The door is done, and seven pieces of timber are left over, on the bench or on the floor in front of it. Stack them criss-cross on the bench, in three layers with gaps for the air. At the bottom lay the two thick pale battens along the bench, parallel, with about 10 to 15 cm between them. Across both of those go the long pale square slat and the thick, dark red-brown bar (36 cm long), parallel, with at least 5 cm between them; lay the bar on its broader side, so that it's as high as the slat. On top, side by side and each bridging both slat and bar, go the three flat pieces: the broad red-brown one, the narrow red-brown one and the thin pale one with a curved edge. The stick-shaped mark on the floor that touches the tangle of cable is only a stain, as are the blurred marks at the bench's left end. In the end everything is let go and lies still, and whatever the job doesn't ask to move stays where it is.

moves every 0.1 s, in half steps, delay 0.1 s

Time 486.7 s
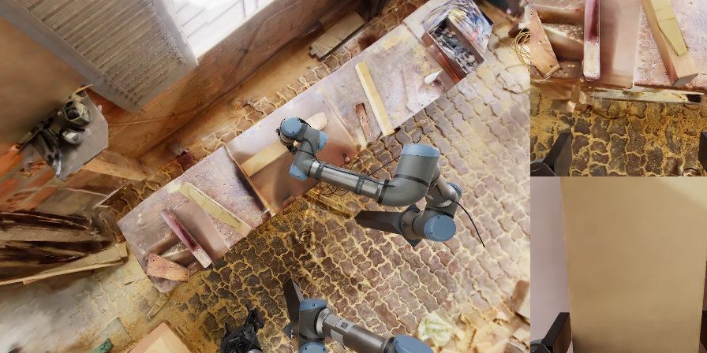C583 R527834328500600500556500417088 L474740156468587537576500565087

hold
R500472500
R500446500
R498408499
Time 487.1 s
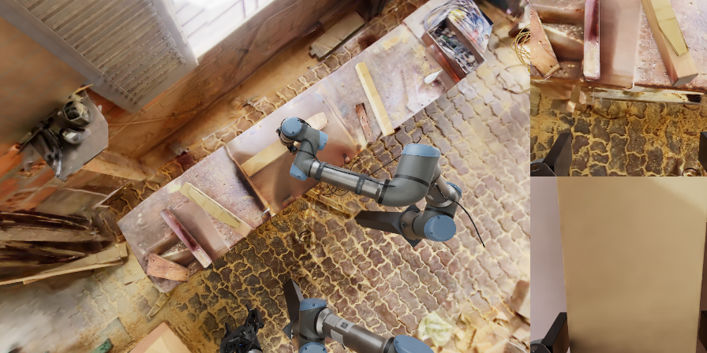C583 R528832328501600500556499417088 L474740156468587537576500565087

R498392499
R498420499
R500464500
hold
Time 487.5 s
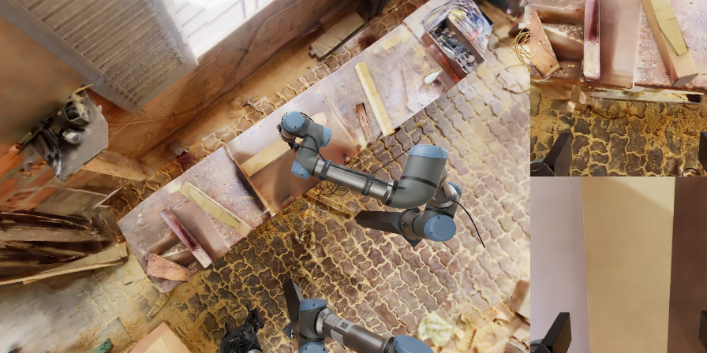C583 R527817328500600500556500417088 L474740156468587537576500565087

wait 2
R506500507500504500500
R525502531500514500500
R556506565500530500500
R589508598500546500500
R621510621500562500500
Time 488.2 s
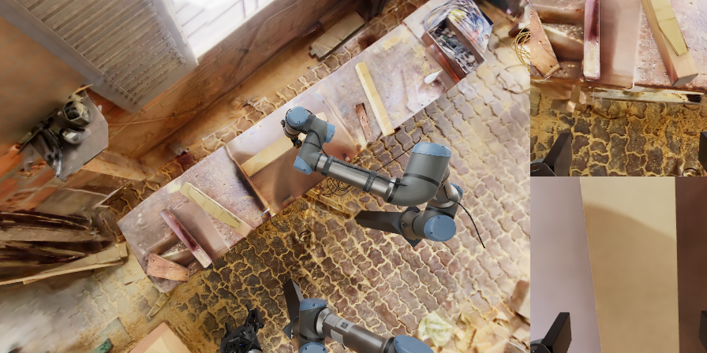C583 R534818335500600500547500412088 L474740156468587537576500565087

R649512636500574500500
R676516644500582500500
R698518645500588500500
R716518638500594500500
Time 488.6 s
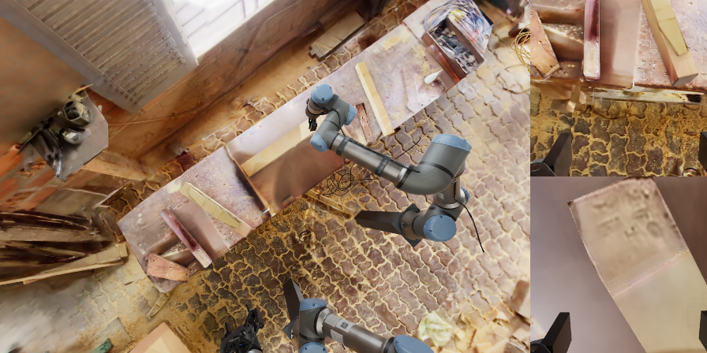C583 R561820359500600500502500400088 L474740156468587537576500565087

R728518626502598501500
R732516608502596501500
R731518592500592500500
R724516573500588500500
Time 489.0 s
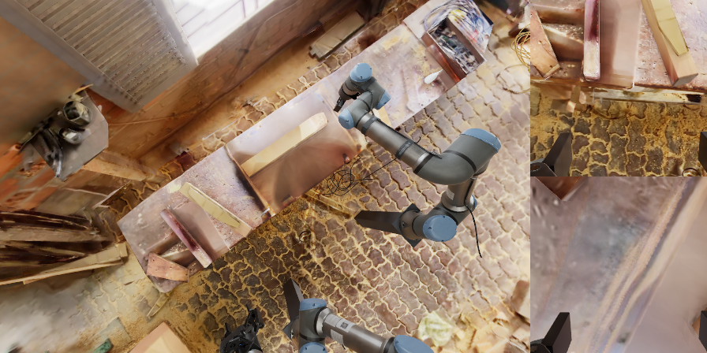C583 R602824381500600500445500416088 L474740156468587537576500565087

R706516554500582500500
R684512535500572500500
R652510523500558500500
R615508513500544500500
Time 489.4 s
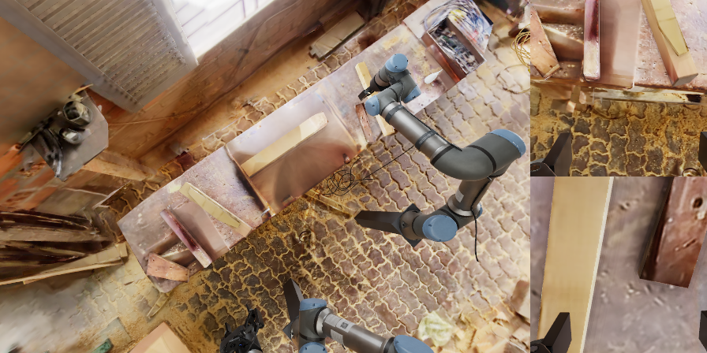C583 R638827391500600500412500452088 L474740156468587537576500565087

R569506507500526500500
R531502503500512500500
R506500501
hold
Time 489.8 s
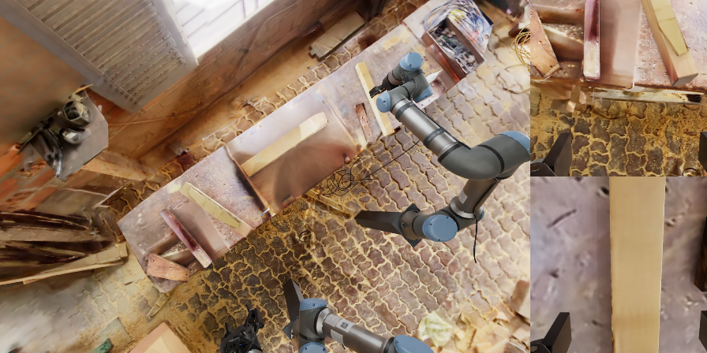C583 R650827392500600500406500467088 L474740156468587537576500565087

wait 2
L497500503
L486500507500498496500
L468500516499498493500
L450502528497496488500
